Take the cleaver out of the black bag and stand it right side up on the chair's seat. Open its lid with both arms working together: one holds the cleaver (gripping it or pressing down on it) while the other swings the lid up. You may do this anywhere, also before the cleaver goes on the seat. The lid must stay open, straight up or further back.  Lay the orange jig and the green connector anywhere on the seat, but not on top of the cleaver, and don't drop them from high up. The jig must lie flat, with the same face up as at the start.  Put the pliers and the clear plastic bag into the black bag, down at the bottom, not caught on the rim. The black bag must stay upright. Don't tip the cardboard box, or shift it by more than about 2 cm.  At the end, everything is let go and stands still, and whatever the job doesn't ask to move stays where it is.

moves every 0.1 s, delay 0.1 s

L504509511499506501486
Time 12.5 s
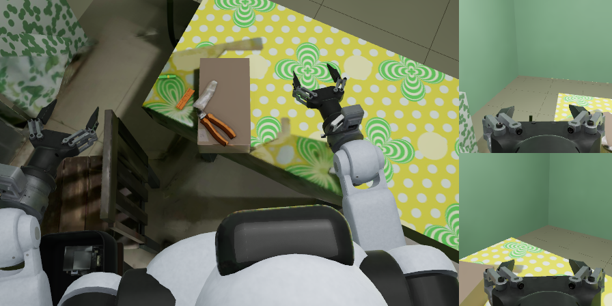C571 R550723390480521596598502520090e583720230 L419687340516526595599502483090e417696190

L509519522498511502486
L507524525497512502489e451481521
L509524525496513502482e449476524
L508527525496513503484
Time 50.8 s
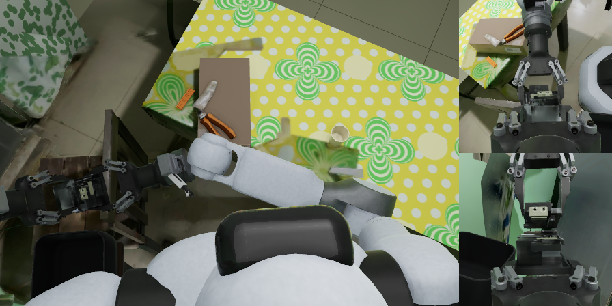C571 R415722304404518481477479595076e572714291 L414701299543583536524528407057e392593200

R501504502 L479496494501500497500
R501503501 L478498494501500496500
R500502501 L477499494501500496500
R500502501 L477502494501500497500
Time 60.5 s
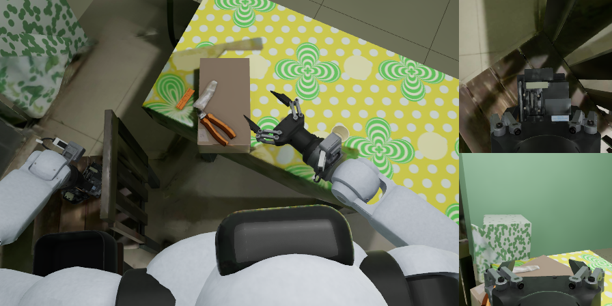C571 R514717363437515576577496564089e628692243 L390807330502599514586506450075e379675257

R529509522498511500500 L502536497496495502490
R529508522497511500500 L503536495496496502490
R529508523497512500500 L505536494497496501490e519520520
R528507523498512500500e490511494 L504536494497497501490e520519520
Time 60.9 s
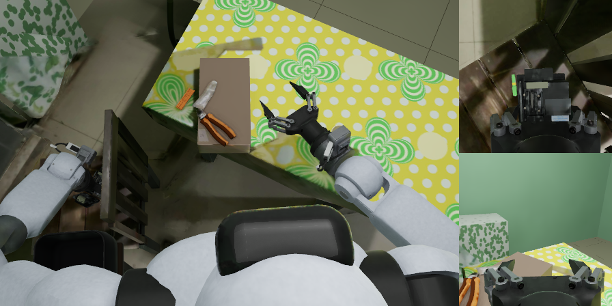C571 R526719372450517585586499551089e626693242 L392821329499600509589505455075e387685263

R528508522498511500500 L502536495496498502490
R530508522498512500500 L503535496496497502490
R528508521498511499500 L503533496497497501490
R517505514499507499500 L499520497
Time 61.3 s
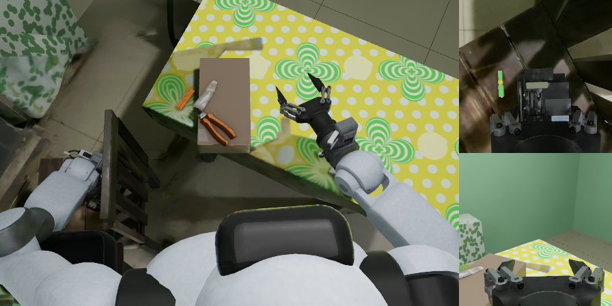C571 R538721381465518592593501536090e623698241 L396836328498600504591504458075e396694270

R515504512499506500500 L495510498
R516505512498506500500 L495506499499499501490
R517505513499506499500 L500505499
R514504511499505499500 L502504501
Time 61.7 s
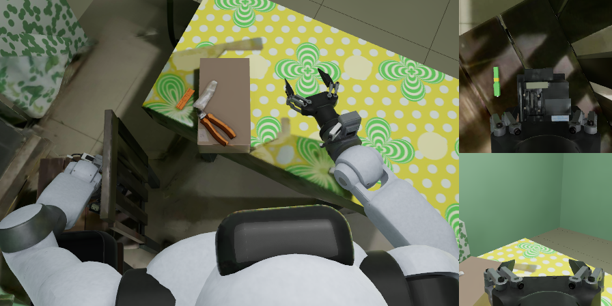C571 R544721386473520594596502527090e620700241 L395841327497600503592504460075e402698273

R511505508499504500500 L499503500
R509503507499503500500 L499503500
R509504506499503499500 L500502500e502498508
R509503506499503499500 L500502500e502498508
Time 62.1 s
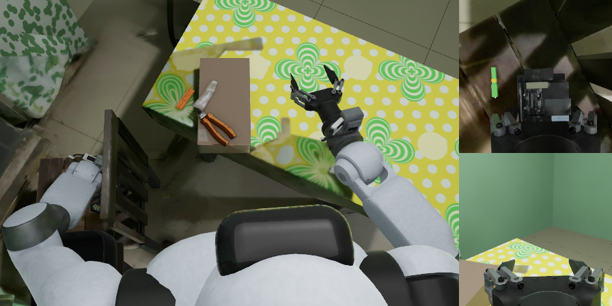C571 R548722389477520595597503522090e619702242 L396842327497600503592503460075e403699274

R506504504 L498501501
R504503502e496504498 L498502501499500501490
R502503501e496503498 L501504501
R502504500 L501503501500500500516
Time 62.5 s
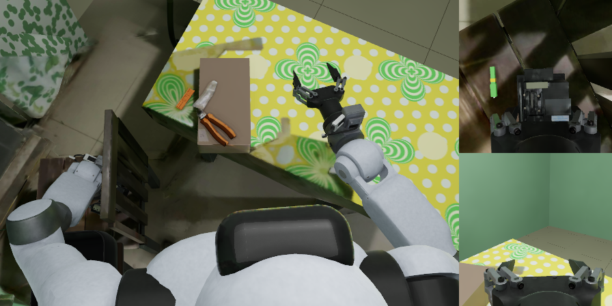C571 R549722390479521596598503520090e618703242 L396843327497600502592504460075e404698276

R502504499 L499500500500500500516
R502504499 L498499499500500501513
R501504500
R501503500
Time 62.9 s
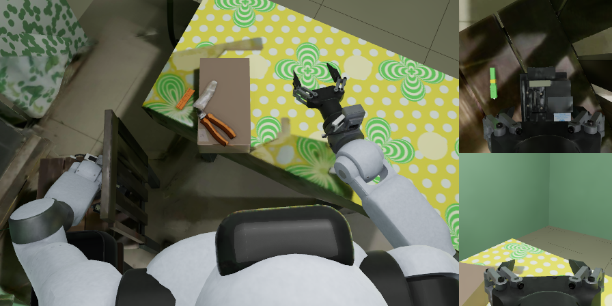C571 R550722390480521596598503520090e617703242 L396843327496600502592504460089e405699276

R501503500
R501503500
R501503500
R501503500
R501503500
R501502500
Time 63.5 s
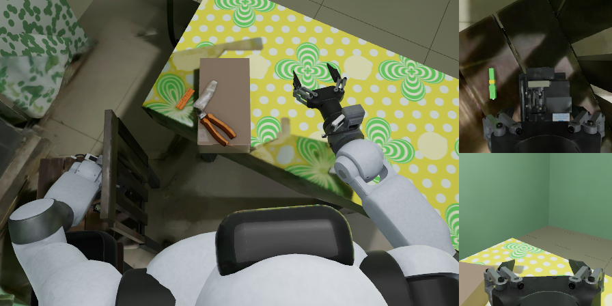C571 R550722390480521596598502520090e617703242 L396843327496600502592504460089e405698276

hold
hold
L499476502500500499500
L500453504
L500440512502501497500
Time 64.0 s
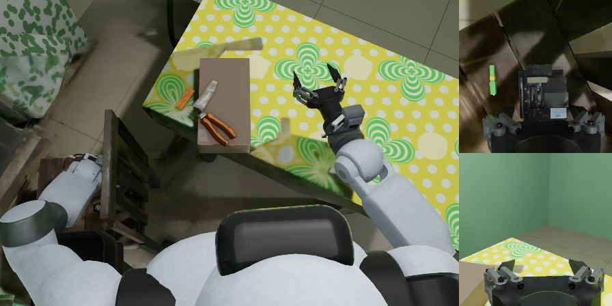C571 R550723390480521596598502520090e617703242 L394838326496600501592504461089e400695274

L509440516502502495500
L507441518503502493500
L504441521504503491500
L500442521504503491500
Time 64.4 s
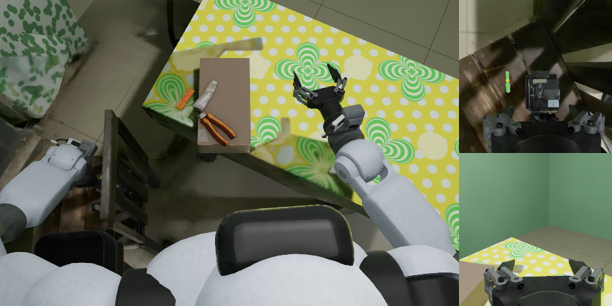C571 R550723390480521596598502520090e617703242 L395814330503600503591498459089e384679267

L499442522504503491500
L499443521504503491500e484464496
L497442522505503491500e486466496
L496443520504504491500
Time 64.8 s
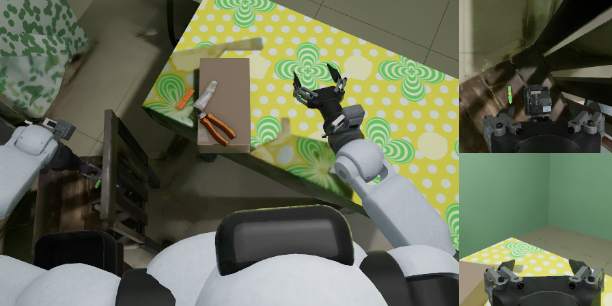C571 R550723390480521596598502520090e617703242 L394791337517598507589487455089e377666264

L496443520504503491500
L496443522504503491500
L496443521504503492500
L495442523505502492500
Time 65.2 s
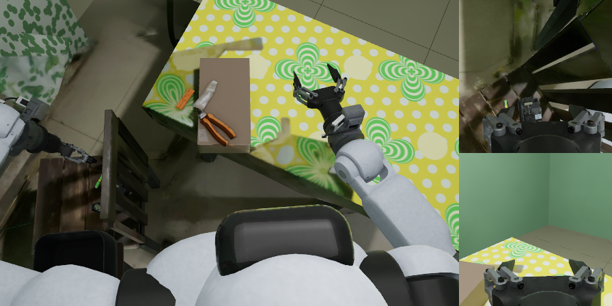C571 R550723390480521596598502520090e617703242 L393769344531595509584477450089e373656262

L494442522505502491500
L494442522505503491500
L494444522504502492500
L502449522504501494500
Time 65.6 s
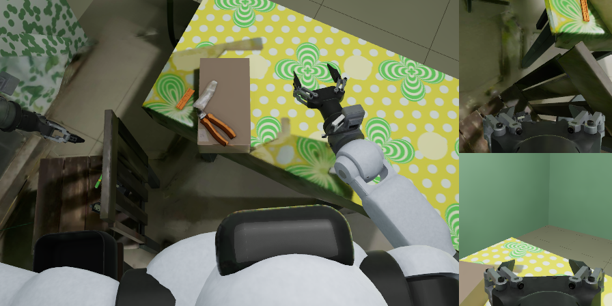C571 R550723390480521596598502520090e617703242 L391746351544589512578468446089e372650262

L509455522504501495500
L518465519504502497491
L522473518504501499491
L531481516503501500479
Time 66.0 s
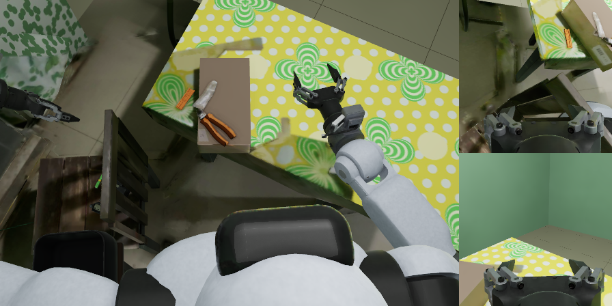C571 R550723390480521596598502520090e617703242 L395731358550586515575466444085e372647264

L534485515503501501483
L532490511502502502489
L531494509501501503483
L534496510502501503486
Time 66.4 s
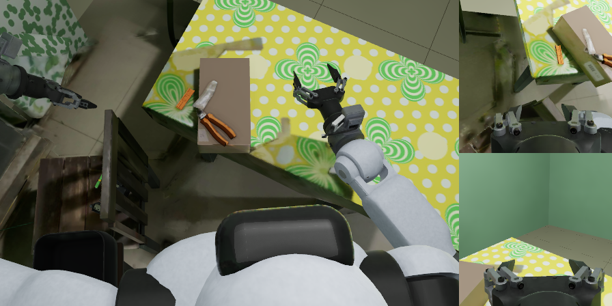C571 R550723390480521596598502520090e617703242 L408725364549585519576469443065e372640266

L535497508502502504490
L536500508501501504483e506476517
L536503509501500505484
L535505509502501505489
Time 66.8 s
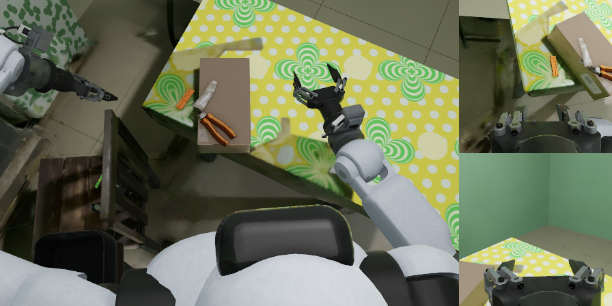C571 R550723390480521596598502520090e617703242 L422725368544587521578475443044e374631272

L534510507502501505500
L533514507502500505500
L533517506502500506500
L532520506502500506500e513494525
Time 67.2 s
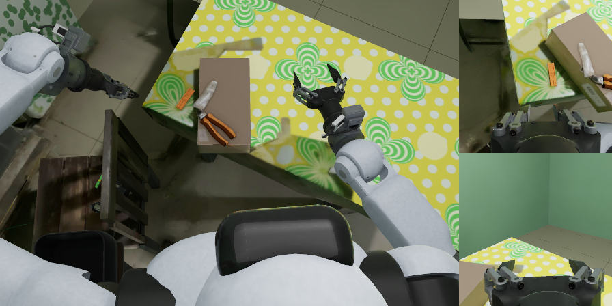C571 R550723390480521596598502520090e617703242 L435729371537590525580483443038e378629280

L531522505502500506500e516493528
L527525504502499507500
L527524505502499506500
L526522504501500505500
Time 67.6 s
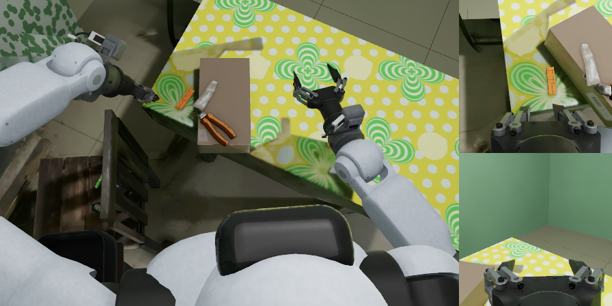C571 R550723390480521596598502520090e617703242 L446739373527592529583493445038e384628290

L522517505501500504500e520494527
L518514504501500503500e520489524
L508509503501500504500
L506507503501500503500
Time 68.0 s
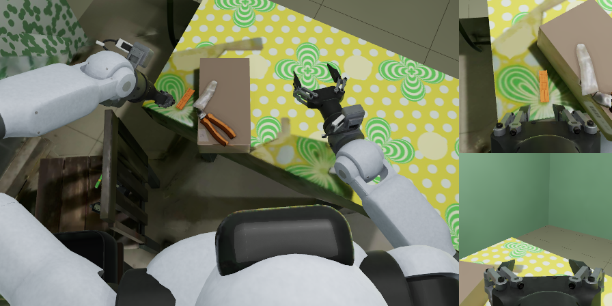C571 R550723390480521596598502520090e617703242 L455746374522593530584498445038e391627299

L508507503
L509507502501500501500e515490514
L506505504e516486515
L504504503501500503500
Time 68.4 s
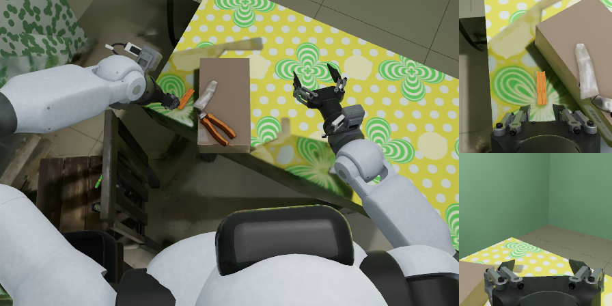C571 R550723390480521596598502520090e617703242 L458749375520593531584500446038e395626303

L503504503
L507504503501500501500
L505503503e511494509
L504501502e510492507
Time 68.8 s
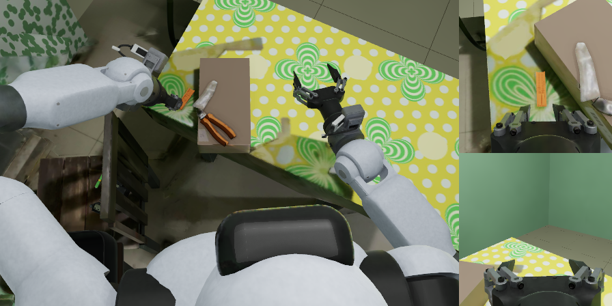C571 R550723390480521596598502520090e617703242 L459751375518593532584502446038e398625306

L500499502
L500499502
L501498503
L501498503
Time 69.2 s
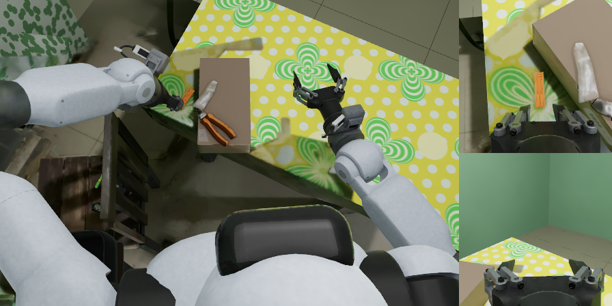C571 R550723390480521596598502520090e617703242 L460751375517593532584503446038e401623308

L501498502
L501499502
L501499502
L501499502
L501499502
L501499502
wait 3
L505510510
L510520519500500501500
L510524517
L507523513
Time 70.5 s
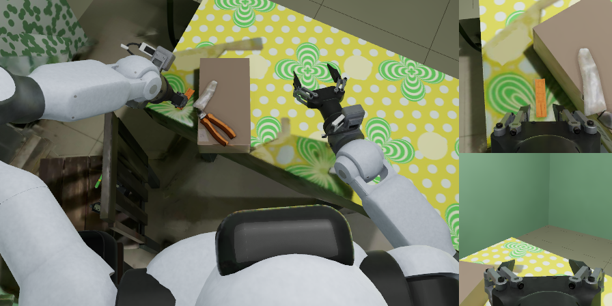C571 R550723390480521596598502520090e617703242 L463756380517593532584504446038e405626311

L502516507
L502509503
L501503502501500500494
L501502500501500500494e506496504
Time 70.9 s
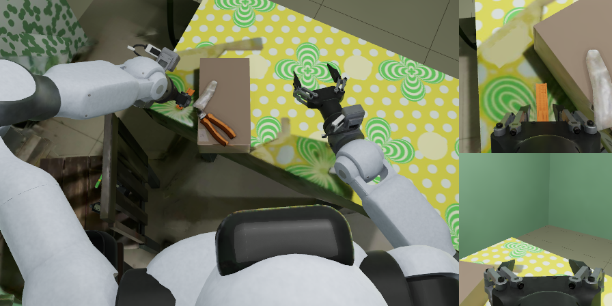C571 R550723390480521596598502520090e617703242 L464761383517593533584504446037e408630314

L501501499500500500465e506495504
L500500498499500501467
L500500499499500500480
L500501500500500500484
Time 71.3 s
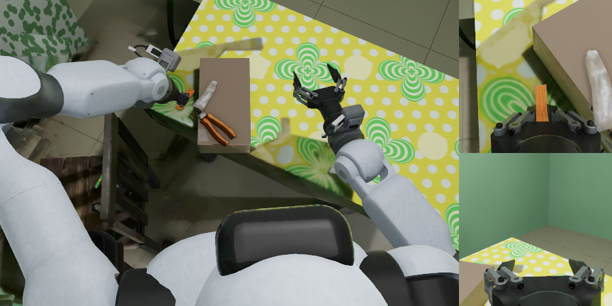C571 R550723390480521596598502520090e617703242 L464761383517593533584504446018e410629315

L499501500500500500484
L499501499500500500484
L499490499
L499479499
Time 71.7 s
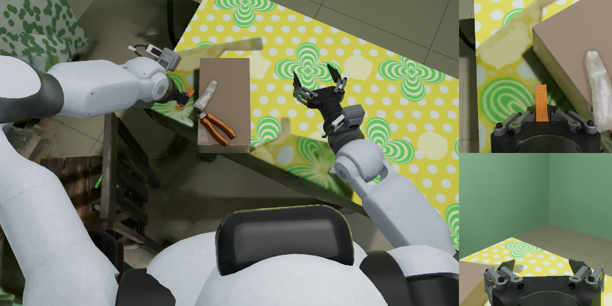C571 R550723390480521596598502520090e617703242 L464761383517593533584504446018e410628315

L499466500
L501460500
L502474501
L502491500
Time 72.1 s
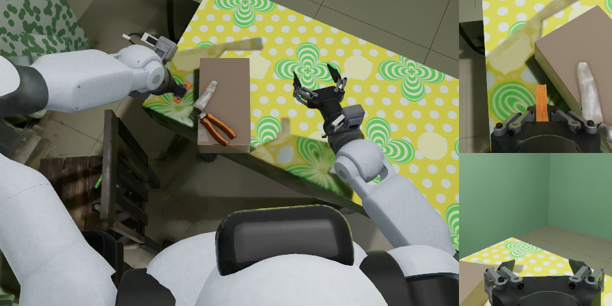C571 R550723390480521596598502520090e617703242 L464749383517593533584504446018e407622312

L500501497
L499501498
L499501499
L499501499
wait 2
L482488494500497502490
L465474490500494502490
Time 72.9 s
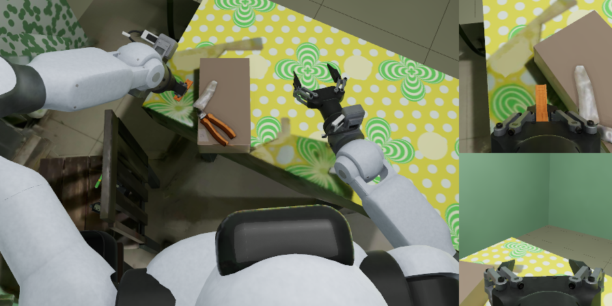C571 R550723390480521596598502520090e617703242 L463747382516593533585504447018e405620310

L457466489500493502490
L458466488500493502490
L459467488500494502490e484472471
L458468488500494503490e488471472
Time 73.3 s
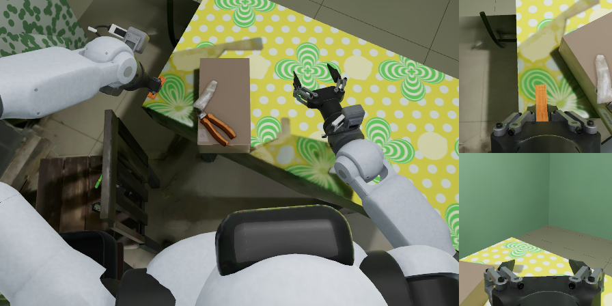C571 R550723390480521596598502520090e617703242 L446735378510594534589507456018e396612300

L461476489500494503490
L465484490500495502490
L467488489499495501490e495484482
L467491489499495501490e498483485
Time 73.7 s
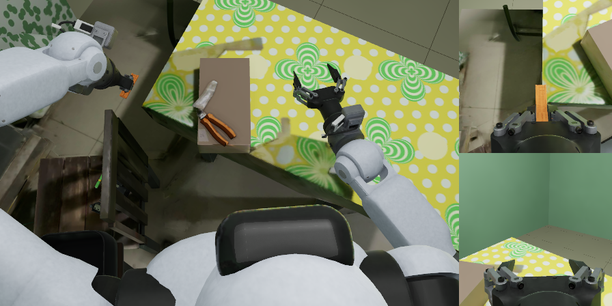C571 R550723390480521596598502520090e617703242 L431726374504594534592509463018e391604290

L465495490500496502490
L465498489500496502490
L465501488499495502490e497491488
L466502489499495502490e501489491
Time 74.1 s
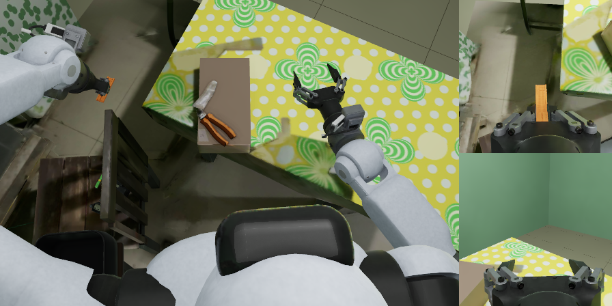C571 R550723390480521596598502520090e617703242 L417724370500594533594511469018e388601284

L464502489500496502490
L465506489500496502490
L465510488500495502490e501495496
L469510490500495501490e505492501
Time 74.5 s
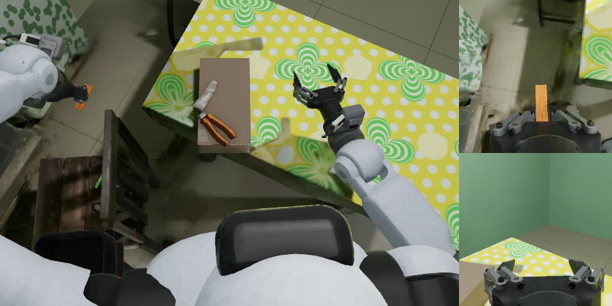C571 R550723390480521596598502520090e617703242 L404726366495594533596514475018e387599280

L470514489499495502490
L471519489499495502490
L476526488499495502490
L479530488499495502490e501511512
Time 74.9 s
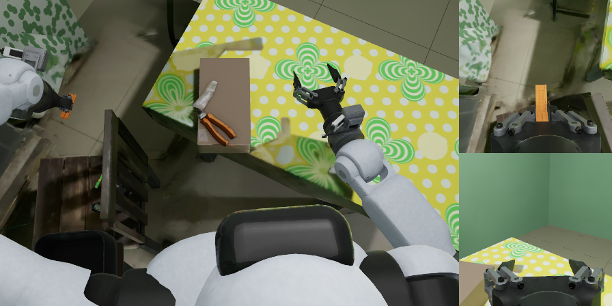C571 R550723390480521596598502520090e617703242 L393733362491594532597516481018e387599281

L485529489499496501490e502511514
L486531490498496502490
L489534492499496502490
L492535492499496502490
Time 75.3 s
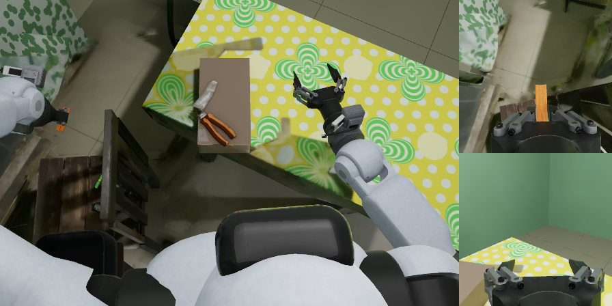C571 R550723390480521596598502520090e617703242 L386745358487595530598518488018e387605285

L493535492499496501490
L493535493499497501490e496527508
L492534493499496502490e496528507
L492535493500496501490
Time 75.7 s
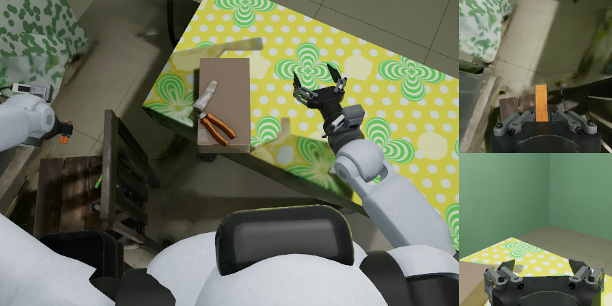C571 R550723390480521596598502520090e617703242 L383759355483595527598520493018e387615290

L493535493500496501490
L492535491499496502490
L493534493499497502490
L493535493499497501490e501530506
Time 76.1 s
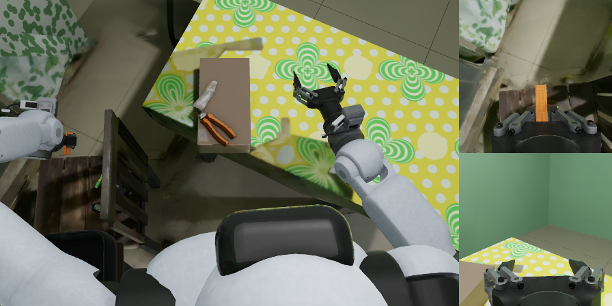C571 R550723390480521596598502520090e617703242 L380773352480594526598522498018e387625294

L492535493499496501490e500532504
L491535493499496501490
L491535494499496502490
L493535494500496502490
